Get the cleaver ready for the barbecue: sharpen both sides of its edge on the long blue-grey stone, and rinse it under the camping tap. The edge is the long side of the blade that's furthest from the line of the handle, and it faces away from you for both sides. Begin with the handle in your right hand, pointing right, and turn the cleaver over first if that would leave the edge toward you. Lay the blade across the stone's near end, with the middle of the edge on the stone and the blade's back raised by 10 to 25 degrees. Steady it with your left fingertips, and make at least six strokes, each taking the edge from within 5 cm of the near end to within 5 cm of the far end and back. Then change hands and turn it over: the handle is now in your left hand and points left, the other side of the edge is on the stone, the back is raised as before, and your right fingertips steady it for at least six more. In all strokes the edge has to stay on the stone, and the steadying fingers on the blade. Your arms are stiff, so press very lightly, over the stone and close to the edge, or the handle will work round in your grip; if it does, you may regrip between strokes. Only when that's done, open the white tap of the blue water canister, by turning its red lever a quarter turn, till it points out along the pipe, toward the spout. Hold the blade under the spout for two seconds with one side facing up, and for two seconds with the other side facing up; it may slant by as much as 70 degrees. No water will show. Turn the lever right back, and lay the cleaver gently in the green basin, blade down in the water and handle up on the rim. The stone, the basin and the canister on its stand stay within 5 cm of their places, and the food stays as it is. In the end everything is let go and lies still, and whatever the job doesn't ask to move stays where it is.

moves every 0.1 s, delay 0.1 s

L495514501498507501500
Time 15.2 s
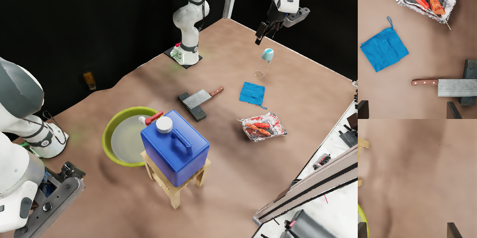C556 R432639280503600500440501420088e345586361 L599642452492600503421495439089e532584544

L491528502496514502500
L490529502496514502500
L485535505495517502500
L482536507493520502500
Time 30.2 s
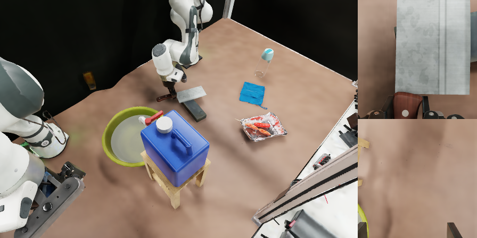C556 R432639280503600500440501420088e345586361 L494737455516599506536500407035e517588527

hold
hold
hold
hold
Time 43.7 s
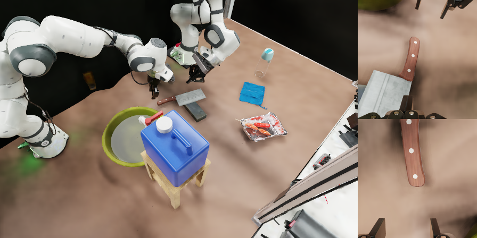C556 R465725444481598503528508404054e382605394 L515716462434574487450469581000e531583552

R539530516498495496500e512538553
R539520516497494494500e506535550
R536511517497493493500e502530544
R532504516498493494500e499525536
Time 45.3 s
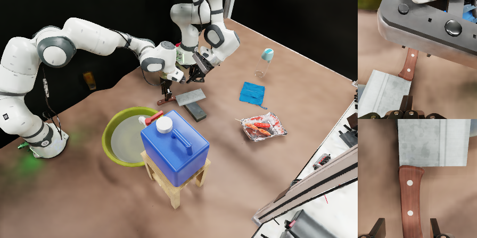C556 R482736451490599496535500406054e385620416 L515716462434574487450469581000e531583552

hold
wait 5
R500507499
R500515498
R501521498500499499500
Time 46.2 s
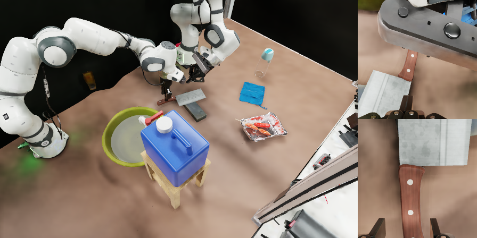C556 R481737451489599496535500406054e385621416 L515716462434574487450469581000e531583552

R502523498
R503519499
R503516500
R503513501
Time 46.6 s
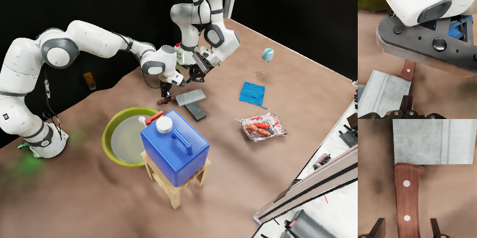C556 R481742449488599495536499407054e387623417 L515716462434574487450469581000e531583552

R503511501
R503509502
R502510502
R502511502
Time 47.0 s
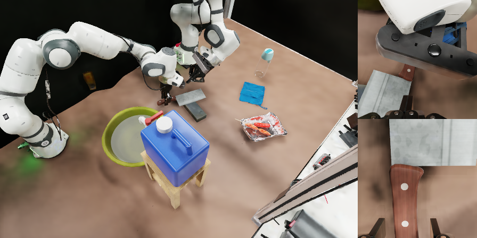C556 R481745449489599494536499407054e387624418 L515716462434574487450469581000e531583552

R502511502
R502509502
R502506502
R502504503
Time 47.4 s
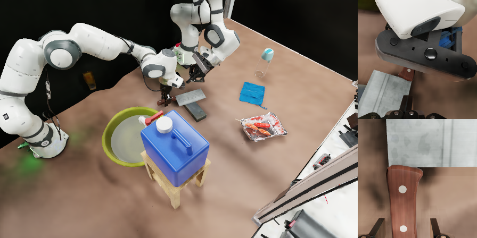C556 R481747449489599494536499407054e388625418 L515716462434574487450469581000e531583552

R502503503
R500502503
R499502501
R498502499
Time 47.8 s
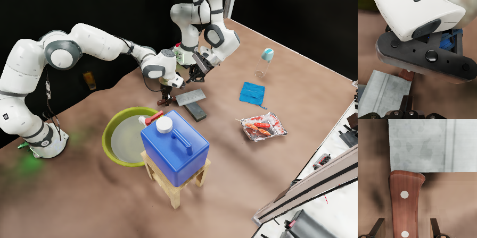C556 R482748450490599495536499407054e388626418 L515716462434574487450469581000e531583552

R497500499
R498499499
R498498500
R498497500
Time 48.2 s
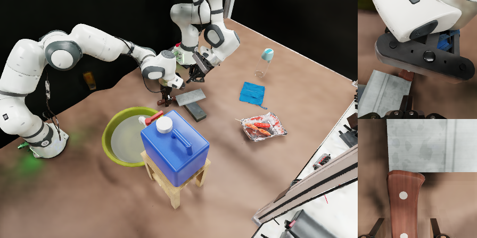C556 R481749450491599496536500407054e388626418 L515716462434574487450469581000e531583552

R498497500
R498497500
R498497500500500500460
R498497499500500500460
R499498499500500500460
R499499499500500500460
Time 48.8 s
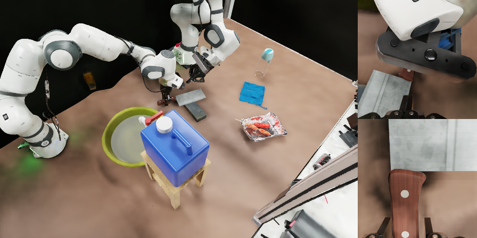C556 R481748450491599496536500407035e388625417 L515716462434574487450469581000e531583552

R500500500500500500471
R500500500500500500473
R500500500500500500473
R500500500500500500473
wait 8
R499499500500500501490 L495506497
R497498500501499502490 L490511494
R496496501503498502490 L485516491
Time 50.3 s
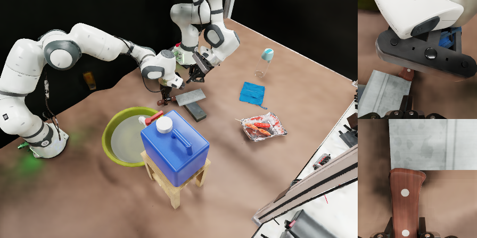C556 R481748450491599496536500407028e388625417 L515716462434574487450469581000e531583552

R494495501504498503490 L483521490
R490492502506496505490 L483525489
R487490503508495506490 L484526488
R483488504510493507490 L485526486
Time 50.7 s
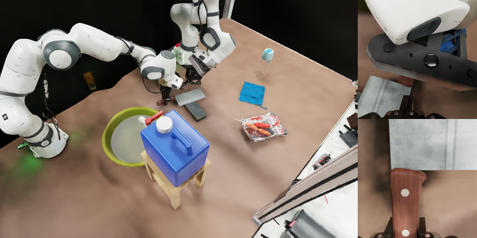C556 R480747449489599499539503408028e388624416 L510720460434574486448468580000e529584548

R481487504511493508490 L485525484
R479486504511492509490 L486525483
R479485504511492509490 L486525483
R479485504511492509490 L488526485
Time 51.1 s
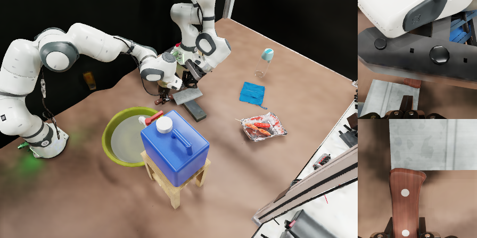C556 R476745450483598507545514412028e388621412 L505725458434574487448468580000e527585541

R479485505511493509490 L489526486
R484489504508495507490 L493521489
R487491503507496506490 L495520490
R490493502505497505490 L496518491
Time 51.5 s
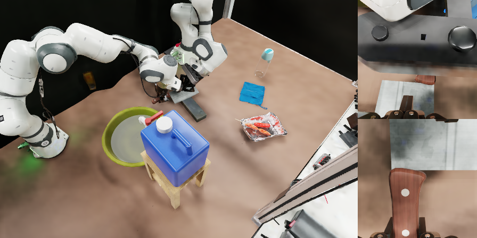C556 R472742451477596515549525416028e389619408 L501730456434574487449468580000e525586534

R491494502505497504490 L496517492
R493495502503498504490 L496517493
R494496502502499503490 L496516493
R495496502502499503490 L496516493
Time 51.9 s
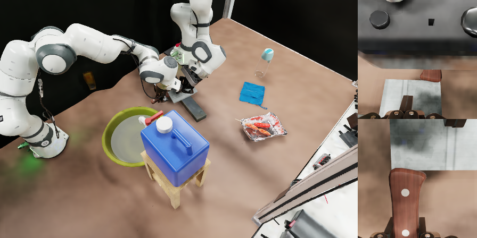C556 R471742451475595517550528418028e389618407 L500733456434574487449468580000e524587530

R495497502502500503490 L496516492
R496497502502500503490 L497514492
R497498501 L498511493
L499509493
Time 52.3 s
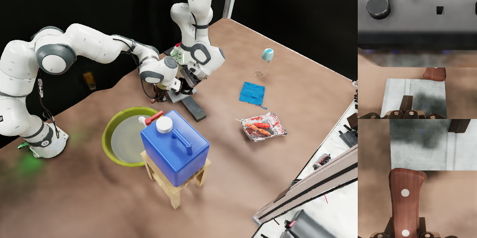C556 R470741451473595518550530419028e389618407 L499735456434574487449468580000e524588528

L500507493
L500507493
R502501500 L500507494
R502501500 L500507495
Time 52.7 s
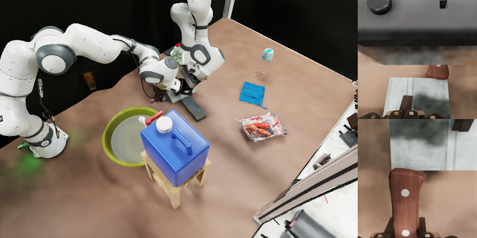C556 R469741451472594519550531419028e389618407 L499736455434574487449468580000e523588527

R502501500 L500505497
R502501500 L501503498
R502501500
R502501500
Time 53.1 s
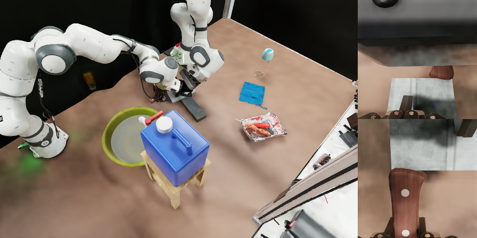C556 R469741451472594519550531419028e389618407 L499738454434574488450469581000e523589525

R502501500 L501498500
R502502500 L501498501
R502502500 L500498501
R502502500 L499498501
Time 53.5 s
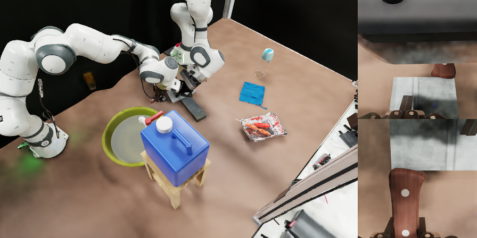C556 R469741451472594519550531419028e389618407 L499738454434574487450469581000e523589524

R502502500 L499498501
R502502500 L499498501
R502502500 L499498501
R502502500 L499498501
R502501501 L498501502
R502500501 L497503502
L498504503
L498504503
L499504504
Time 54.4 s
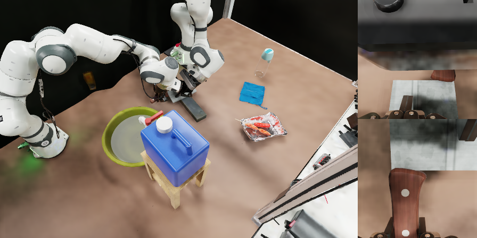C556 R470741451472594519550531419028e389618407 L499738454434574487450469581000e523589524

L499504503
L499504503
L499504503
L499504503
L499503502
L500502501
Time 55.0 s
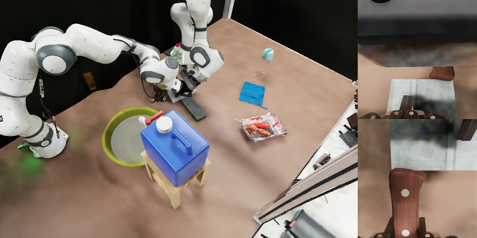C556 R470741451472594519550531419028e389618407 L499738455434574487450469581000e523590524

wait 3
R501499499 L500501498
R501499498 L501502498
R504500494 L503503494
R506500489 L505504491
R510501483 L509504485
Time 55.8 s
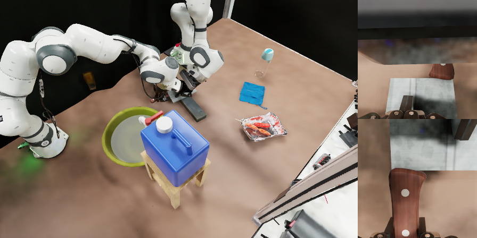C556 R470741451472594519550531419028e389618407 L499739455434574487450469581000e522590523

R514501477 L513504480
R517501472 L516504477
R519501470 L518504476
R520502469 L519504476
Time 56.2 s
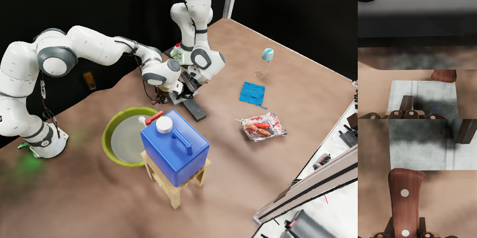C556 R472741447471594520548532418028e391619405 L501739449434574485449471581000e523591521

R520502469500497499490 L520504477503501501500
R519502469499497499490 L520504478503501501500
R519501470499497499490 L520504478504500500500
R519501470499497499490 L520504478504500500500
